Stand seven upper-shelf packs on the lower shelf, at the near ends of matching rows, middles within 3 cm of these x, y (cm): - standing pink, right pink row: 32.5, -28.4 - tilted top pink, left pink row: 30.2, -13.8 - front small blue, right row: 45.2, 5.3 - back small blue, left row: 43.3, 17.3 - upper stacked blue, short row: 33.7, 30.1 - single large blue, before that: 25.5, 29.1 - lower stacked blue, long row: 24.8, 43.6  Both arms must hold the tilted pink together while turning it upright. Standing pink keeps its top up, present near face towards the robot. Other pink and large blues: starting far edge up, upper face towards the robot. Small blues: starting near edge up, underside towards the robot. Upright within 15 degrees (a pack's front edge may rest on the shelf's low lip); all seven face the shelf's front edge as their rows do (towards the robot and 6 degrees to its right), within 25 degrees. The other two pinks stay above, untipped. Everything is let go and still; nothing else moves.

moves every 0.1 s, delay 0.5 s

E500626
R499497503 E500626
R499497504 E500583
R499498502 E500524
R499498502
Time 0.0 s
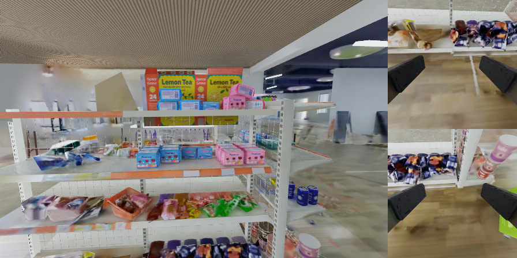C508 R611707396502568574600498499094e611666259 L398719380502566575600497500094e389669241 E500511

R500499502
R500492501e500493501 L500493500e500493500
R500485501e500486500 L500486500e500486500
R500482501e500482501 L500482500e500482500
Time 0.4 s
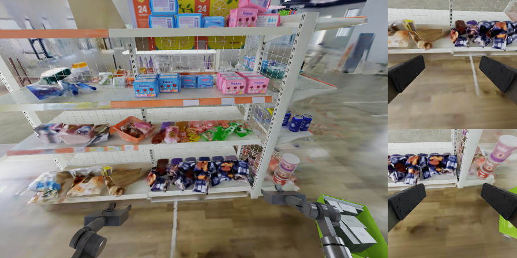C533 R610701391502567574600498499094e611660254 L397713374502566575600497500094e390663236 E500533

R500482500e500482500 L500482500e500482500
R500482500e500482500 L500482500e500482500
R500481501e500482501 L500482500e500482500
R500481501e500482501 L500482500e500482500
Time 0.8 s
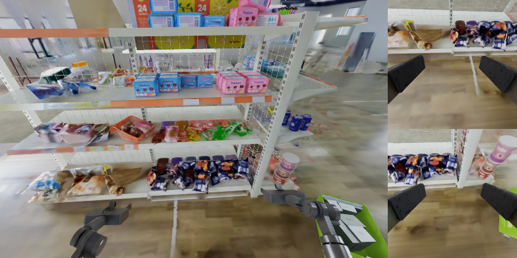C533 R610701391502568574600498499094e611660254 L397713374502566575600497500094e390663236 E500533

R500482500e500482500 L500482500e500482500
R500482500e500482500 L500482500e500482500
R500482501e500482500 L500482500e500482500
R499481501e500482501 L500482500e500482500
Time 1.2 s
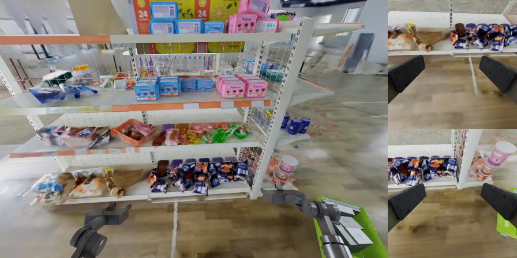C533 R610701391502568574600498499094e611660254 L397713374502566575600497500094e390663236 E500533

R500481500e500482500 L500482500e500482500
R500482500e500482500 L500482500e500482500
R500482501e500482500 L500482500e500482500
R500481501e500482501 L500482500e500482500
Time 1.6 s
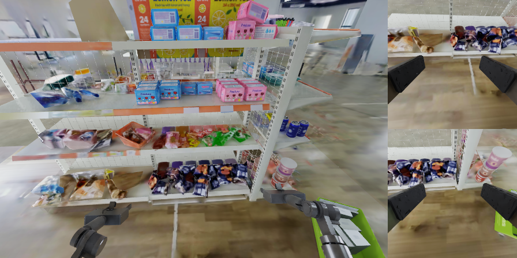C533 R610701391502568574600498499094e611660254 L397713374502566575600497500094e390663236 E500533

R500481500e500482500 L500482500e500482500
R500482500e500482500 L500482500e500482500
R500482501e500482500 L500482500e500482500
R500482501e500482501 L500482500e500482500
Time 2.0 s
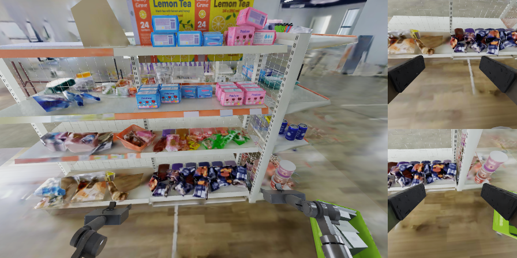C533 R610701391502568574600498499094e611660254 L397713374502566575600497500094e390663236 E500533

R500482500e500482500 L500482500e500482500
R500481500e499482500 L500482500e500482500
R500481501e500482500 L500482500e500482500
R500482501e500482500 L500482500e500482500
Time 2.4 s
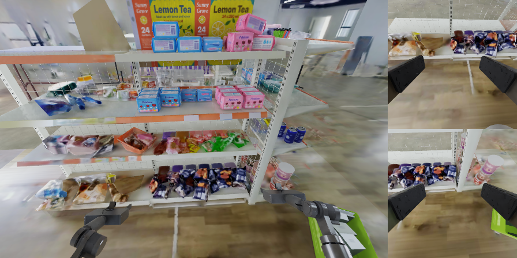C533 R610701391502568574600498499094e611660254 L397713374502566575600497500094e390663236 E500533

R500482500e500482500 L500482500e500482500
R500482500e500482500 L500482500e500482500
R500482500e500482500 L500482500e500482500
R500481501e500482500 L500482500e500482500
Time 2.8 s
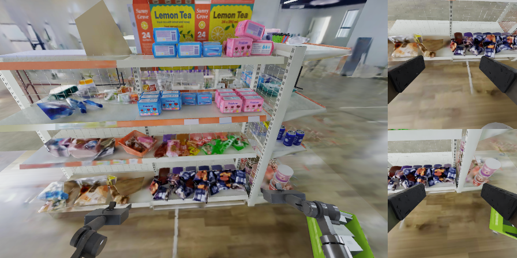C533 R610701391502568574600498499094e611660254 L397713374502566575600497500094e390663236 E500533

R499481501e500482501 L500482500e500482500
R499482500e500482500 L500482500e500482500
R500482500e500482500 L500482500e500482500
R500482501e500482500 L500482500e500482500
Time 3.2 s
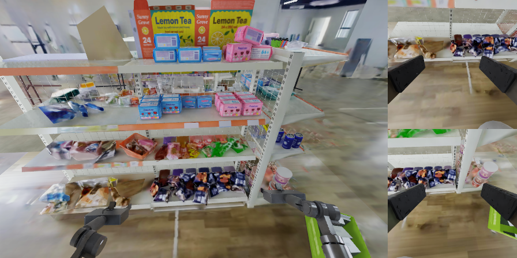C533 R610701391502568574600498499094e611660254 L397713374502566575600497500094e390663236 E500533

R500482501e500482500 L500482500e500482500
R500481500e500482500 L500482500e500482500
R500481500e500482500 L500482500e500482500
R500482501e500482500 L500482500e500482500
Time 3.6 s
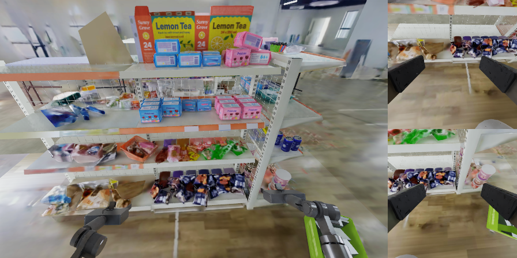C533 R610701391502568574600498499094e611660254 L397713374502566575600497500094e390663236 E500533

R500482501e500482500 L500482500e500482500
R500481500e500482500 L500483500e500482500
R500481500e500482500 L500482500e500482500
R500482500e500482500 L500482500e500482500
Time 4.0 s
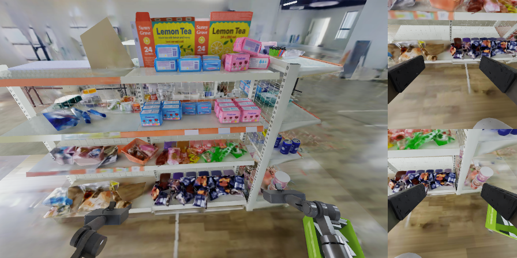C533 R610701391502568574600498499094e611660254 L397713374502566575600497500094e390663236 E500533

R500482501e500482500 L500482500e500482500
R500482501e500482500 L500482500e500482500
R500481501e500482500 L500482500e500482500
R500481500e500482500 L500482500e500482500
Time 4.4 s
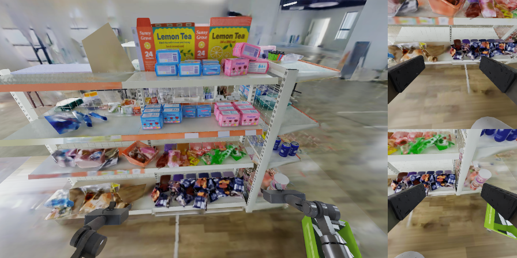C533 R610701391502568574600498499094e611660254 L397713374502566575600497500094e390663236 E500533

R500482500e499482500 L500482500e500482500
R500482501e499482500 L500482500e500482500
R499482500e500482500 L500482500e500482500
R500482500e500482500 L500482500e500482500
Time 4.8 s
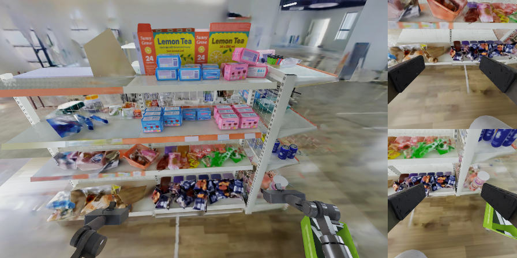C533 R610701391502568574600498499094e611660254 L397713374502566575600497500094e390663236 E500533

R500482500e500482500 L500482500e500482500
R500481501e500482500 L500482500e500482500
R500481501e500482501 L500482500e500482500
R500482500e500482500 L500482500e500482500
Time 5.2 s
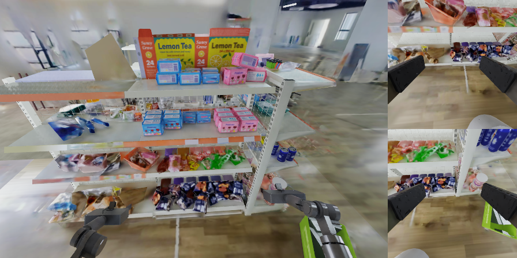C533 R610701391502568574600498499094e611660254 L397713374502566575600497500094e390663236 E500533

R500482500e500482500 L500482500e500482500
R500481501e500482500 L500482500e500482500
R500483501e500483501 L500483500e500483500
R500490500e500491500 L500491500e500491500
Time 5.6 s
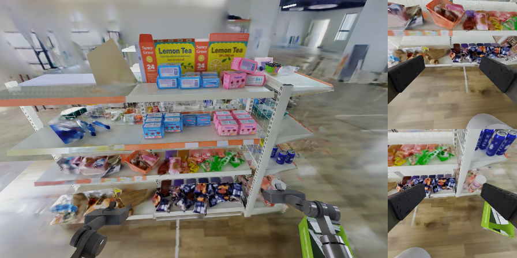C533 R610701391502568574600498499094e611660254 L397713374502566575600497500094e390663236 E500533

R500496500e500497500 L500497500e500497500
Re500500500 Le500500500
Re500500501 Le500500500
Re500500500 Le500500500
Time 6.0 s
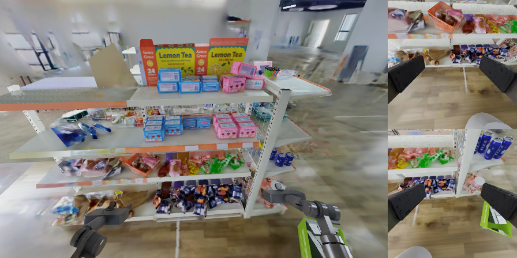C533 R610701391502568574600498499094e611660254 L397713374502566575600497500094e390663236 E500533

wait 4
R500486476503500504500 L477491491504497494500
R500473451507500507500 L454483481509494487500
R512473441507501506495 L436481473508491487500
R520471443506501505495 L431480472506489488500
R528470447505500503494 L424479471505488489492
R532470450505500501495 L420478468504487490492
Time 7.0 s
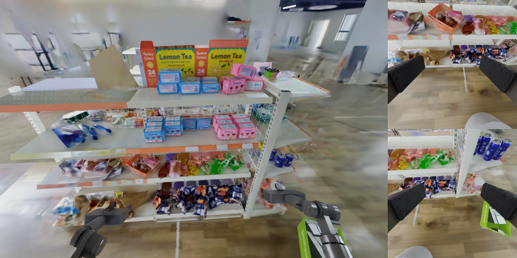C533 R609699390501566575600500499094e612660251 L396712374503565576600495501094e388662234 E500533

R536469453505499500493 L417476466503485491492
R537469455504499499494 L416474464502485491494
R539467459504498497493 L417470462501485491493e461468468
R539466461504498496495 L419467461500486492494
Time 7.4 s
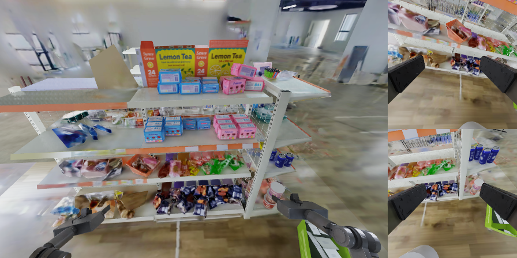C533 R615686368496558581600508499089e620659227 L370704364503555583596476513092e372657218 E500533

R540464464504497495494 L425462461501487493493
R539463466504496494495 L429457461501487493494
R537460470503496494493 L437451463501489493493
R537457472503495494494 L445447464501491493494
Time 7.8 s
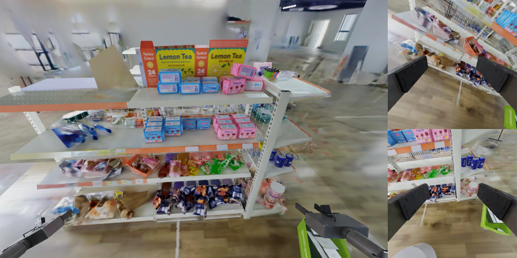C533 R629673349495552585600508501080e637649204 L334693349492552585586461532082e356647204 E500533

R534454475503494493493 L455442468501493494493
R532452476502494493495 L463438471502495494494
R529449479501493493493 L475433476502498494493
R526447482501493493494 L485430480502500494494
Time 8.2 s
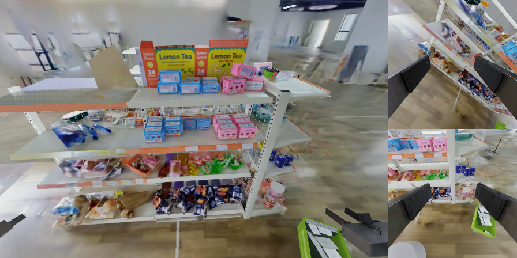C533 R644659336495547588600502505074e653631188 L305678335481552583574452546075e343633192 E500533

R521443486502492493493 L497428485501503496493
R518441487502492492495 L505428489501505497494
R512438490501491492494 L516428492500507497493
R507438493500490491495 L524427495499509498494
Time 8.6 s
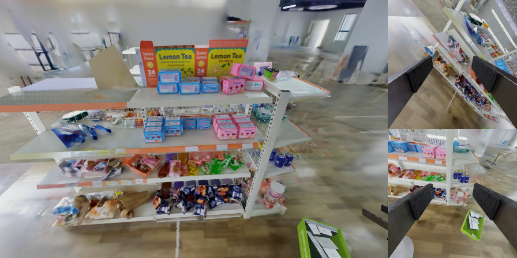C533 R660636324491543590598489515064e668599174 L284649320477551583563442553065e329604180 E500533

R500438497499490490493 L534430497498512501493
R495438499498490490494 L539432499498513503494
R489441501497490490493 L543440499496514505493
R484442503496489490495 L549443500495516506494
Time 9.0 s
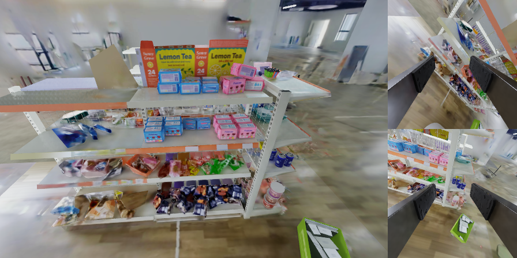C533 R668614319486542590594478525057e668591171 L282621314483550585562438549058e324580173 E500533

R478445507496489490493 L552450500494517509493
R474447509495489489494e531472558 L552456500493517511494
R468451511495489489493e530469569 L552461501492518512493
R464453513495490489495 L552465503492518513494e465495590
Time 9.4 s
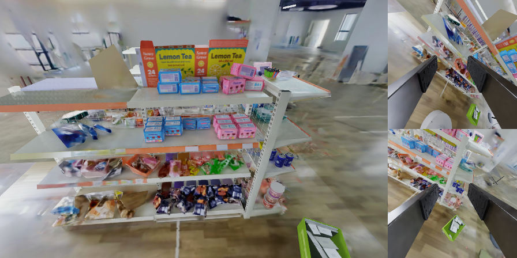C533 R668585317479547586584464540047e677580179 L297588312498553585571441538048e321574177 E500533

R460459515494491488494 L550471505492518515493e473519689
R457463517494491488495e509453583 L552474506491520517494e491503709
R453465519494491489500 L557474509490523520500e505495727
R449462519496492488500 L565473515489526523500e516493751
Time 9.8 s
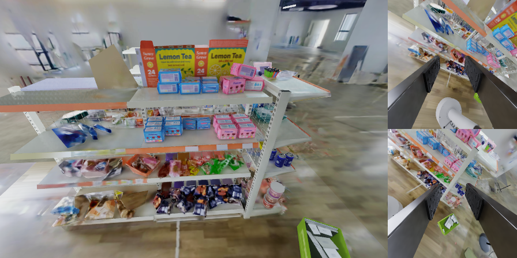C533 R658563319473557578571457556038e690567200 L319567312510561579586455523039e311568191 E500533

R446475521495492489500 L575469525489530526500e526490773
R444480522495492490500 L585462535489534527500e538485790
R440484523496493492500e470455568 L596463544490537527500e549488798
R438487523497493492500e469454561 L597471544491535523500e558504790
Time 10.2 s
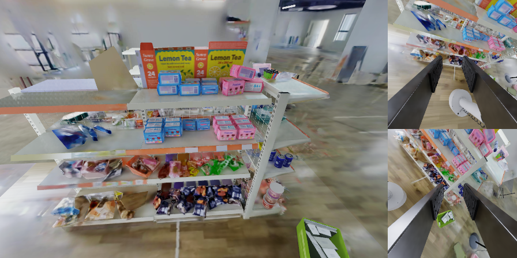C533 R642549326473568569556453568031e695554232 L334557312513568572596473509032e303558208 E500533

R436490522497493493500e469454556 L580487532494527516500e559533761
R434491521497494495500e468457560 L569487525498523513500e557547743
R431495521497494496500e468461561 L575488525498524511500e561554740
R431496521497493497500e466464558 L580490524498525510500e566560737
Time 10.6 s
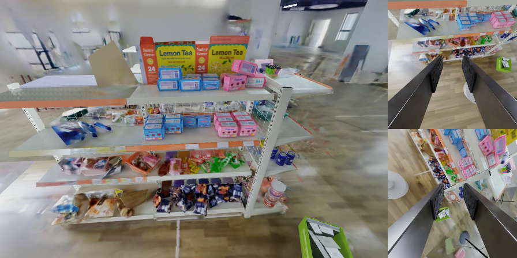C533 R620529335477576561541451577031e684526264 L354537317511577562598500482032e308525219 E500533

R430498520497492499500e465469555 L585493523498526508500e569571732
R430501519497492499500e464473552 L587495522499526507500e572580725
R430504518496492500500e463476550 L589499522499525505500e573589719
R430505517496492501500e462480549 L590500523500525504500e573597711
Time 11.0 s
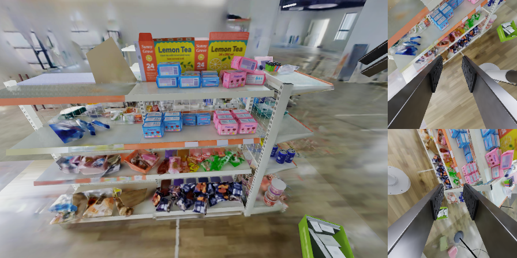C533 R594521343479581555529452583031e665509281 L389526331515585551579521443032e326494245 E500533

R433507518496491501500e464485548 L588502528502525503500e570605703
R435509519496491501500e464488547 L585504532503524502500e566611694
R439511522496490501500e466492546 L574504545506523502500e559617684
R442512524497489500500e467496545 L566504555509522502500e553621672
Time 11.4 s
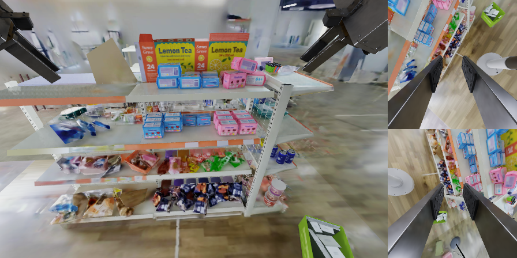C533 R565521352474583549520455587031e644501295 L425524341523587543549527417032e349480263 E500533

R467508514498494500500e488494536 L536503534505511501500e528619655
R492502502e511491527 L509502507e503615636
Re519491525 Le494613631
Re519491525 Le493613631
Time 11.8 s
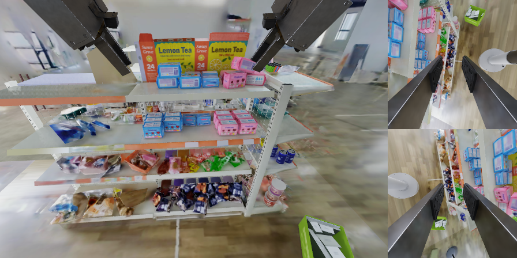C533 R537523360467585540509461591031e623499304 L461523354534587536514533407032e374475278 E500533

Re518491525 Le493613631
Re518491525 Le493613631
L499502501499498501500e505501501
L498505505496493505500e522501506
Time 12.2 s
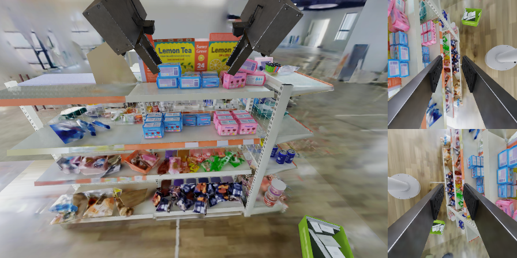C533 R525527365463586535502463593031e611500309 L473525366538586536500538408032e388477288 E500533

L498510507493487510500e544504510
L499512504491483513500e558506511
L499513498490483513500e561509509
L500511493491485511500e553510505
L501506493495490507500e534508502
L501503496498496503500e513503500
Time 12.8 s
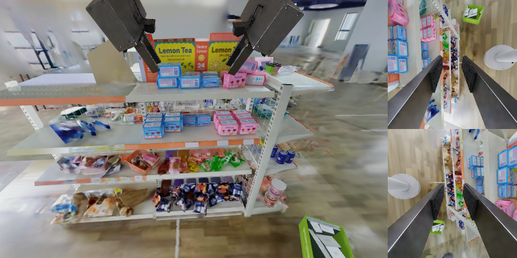C533 R525526365463586535502463593031e612500309 L472525367531588535506535407031e394477289 E500533

L501502499
L500501500
hold
hold
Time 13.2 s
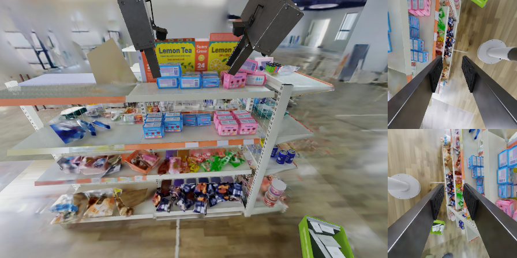C533 R525526365463586535502463593031e612500309 L472530366509596528523525406031e415480292 E500533

L497497501501500500500e497498498
L490489504503499499500e491494493
L479477507507498498500e481488487
L467465509510498498500e471483479
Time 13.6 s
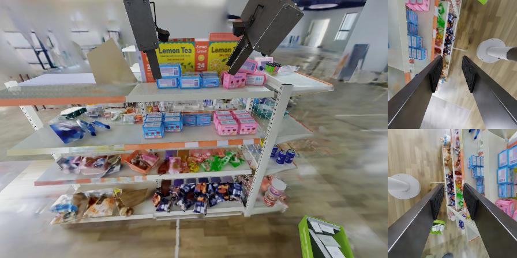C533 R525526365463586535502463593031e612500309 L472530365506596527525525406031e417480291 E500533

L455455510512497497500e464480471
L444447508514497496500e456478463
L433440503516496495500e448478453
L423437496518495494500e441481444
L415436488519495492500e435486436
L408439480519495491500e432495429
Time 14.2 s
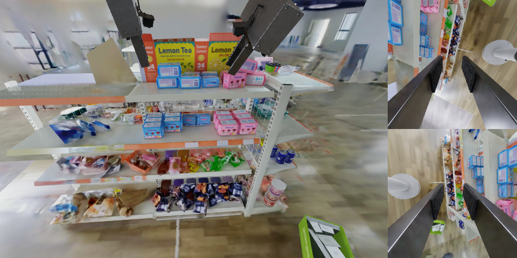C533 R525526365463586535501463593031e612500309 L461520369508592537528534410031e408476285 E500533

L403445471519496489500e430506424
L401454464519497487500e428518422
L402465458519497485500e427532421
L407478455519498483500e428546424
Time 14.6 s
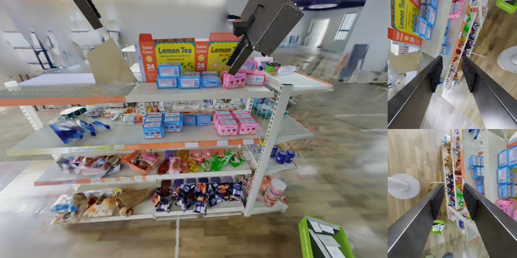C533 R525526365463586535501463593031e612500309 L433495370511580559536552422031e387468265 E500533

L416492456519501482500e430560431
L427503459519503480500e434572440
L439513464518504479500e439582452
L455519470518506479500e446588466
